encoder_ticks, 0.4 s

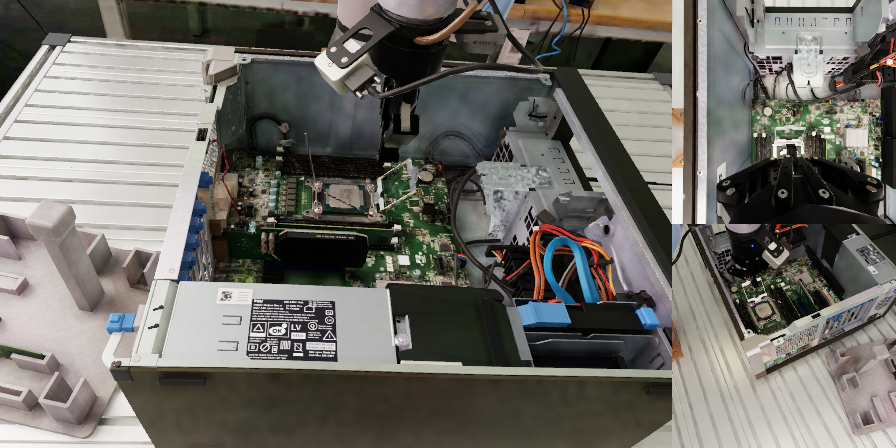R joints 65 -109 139 -120 -89 66, 333 -3 107, 0 0 -100, 100 0 0, 1. Camera 810 -105 492, -67 7 -73, 2 100 8
2788,803,3624,685,1040,2794,1

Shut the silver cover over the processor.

2841,796,3612,701,1039,2847,0
